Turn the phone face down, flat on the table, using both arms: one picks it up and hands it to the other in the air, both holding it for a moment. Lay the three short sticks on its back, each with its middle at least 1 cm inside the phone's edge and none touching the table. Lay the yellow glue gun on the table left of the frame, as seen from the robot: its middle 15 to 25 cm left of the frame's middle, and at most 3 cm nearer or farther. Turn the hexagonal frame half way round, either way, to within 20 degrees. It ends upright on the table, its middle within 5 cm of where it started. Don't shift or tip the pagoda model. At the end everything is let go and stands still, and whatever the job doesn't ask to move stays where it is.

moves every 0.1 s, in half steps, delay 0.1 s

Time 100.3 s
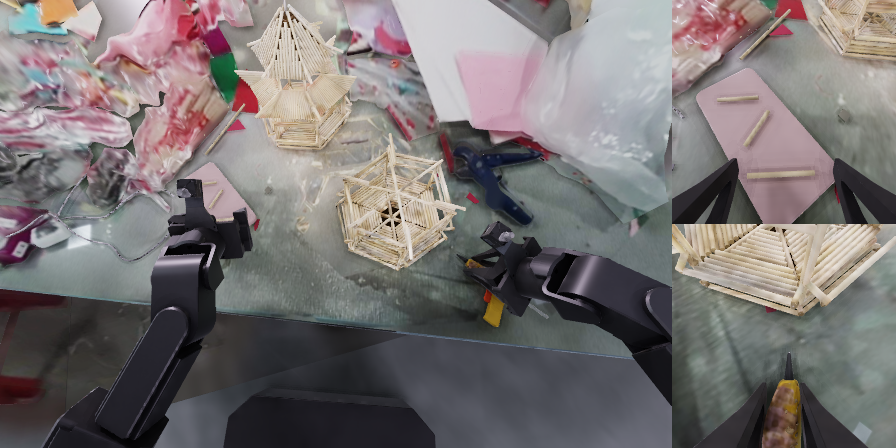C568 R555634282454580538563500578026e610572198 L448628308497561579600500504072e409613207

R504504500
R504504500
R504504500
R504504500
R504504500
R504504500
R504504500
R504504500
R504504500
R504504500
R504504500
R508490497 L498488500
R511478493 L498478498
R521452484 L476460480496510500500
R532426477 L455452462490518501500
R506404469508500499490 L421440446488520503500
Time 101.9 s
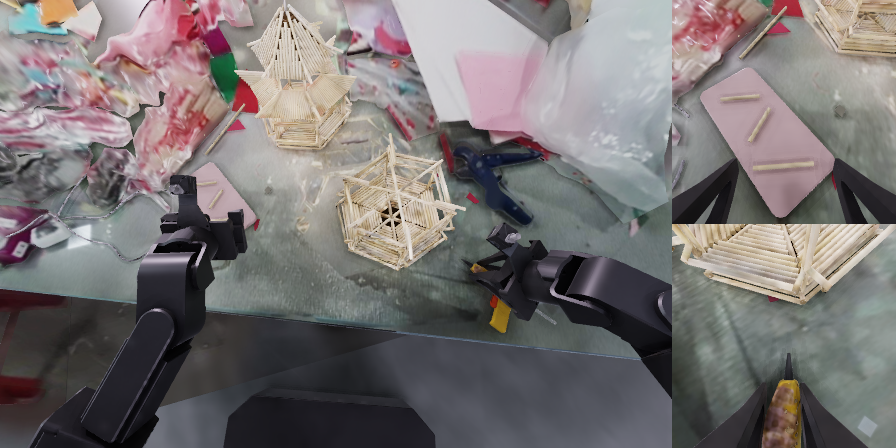C568 R558632278455582534564503577026e611571196 L445624305500565576600501499072e404611206

R467392469510502501490 L420444432484522503500
R412390453510496505490 L424444428486524505500
R391392447508496503490 L428444430486526503500
R379392444508496505490 L429448436486522503500
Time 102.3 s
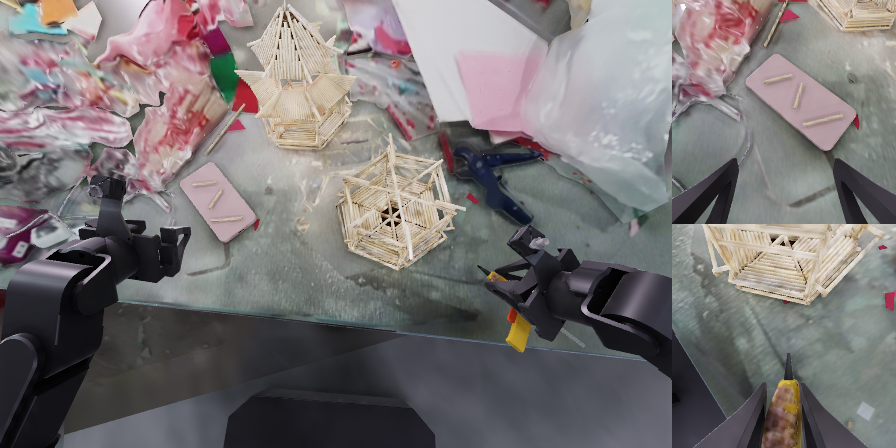C568 R554618271460584537570501572026e616566190 L430612293512574566598501481072e383602200

R380392450512498505490e487526509 L431454441488518505500
R368404460511498507490e465548535 L450466452490516503500
R349414470511496509490 L461478459490512503500e437436471
R345426488513494509490 L475490470492508503500e450444482
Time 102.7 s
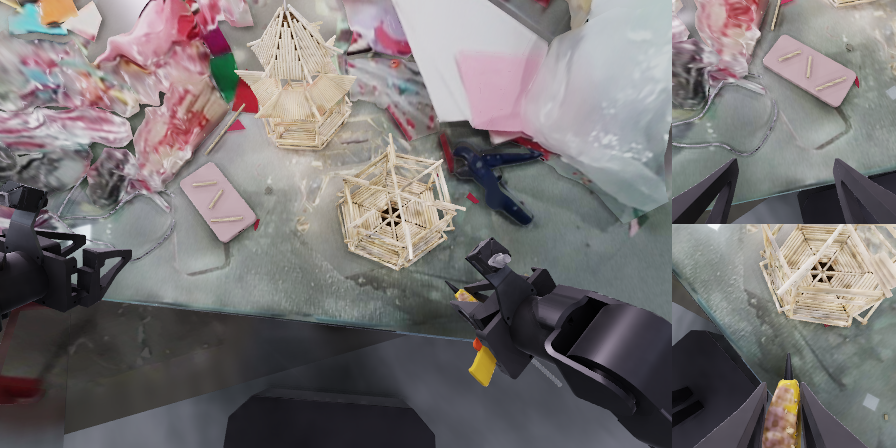C568 R532604263464584540576502565026e609573196 L417602282520580557595499468072e367589193

R350432502513496507490 L480498476495506506500
R355448520510498505490 L503510484494506498500
R356458526510498505490e393506619 L509514487496504498500e488482497
R369478543506502504490e397488611 L507512491e486476501
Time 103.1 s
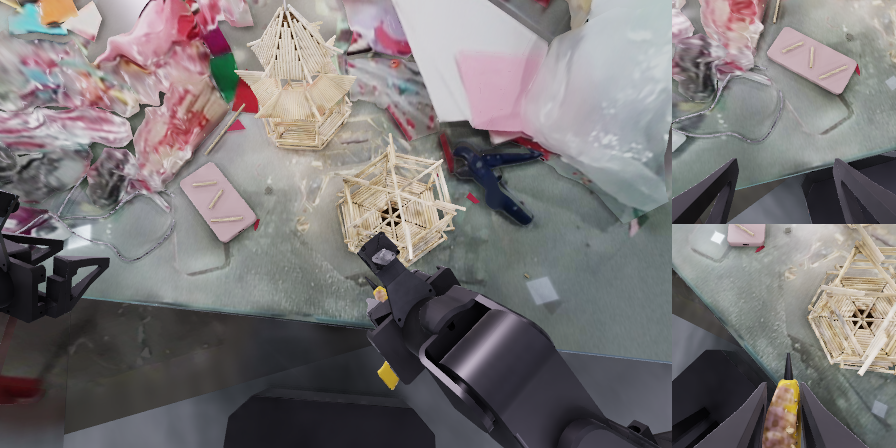C568 R504598265463582543578502563026e590583215 L414600280520581556594500466072e361582191

R384492557508502499490 L503512490
R397512572506508502490 L508506495
R404526578502508500490 L512506495
R425538592502510500490e418484551 L508504495e490480505
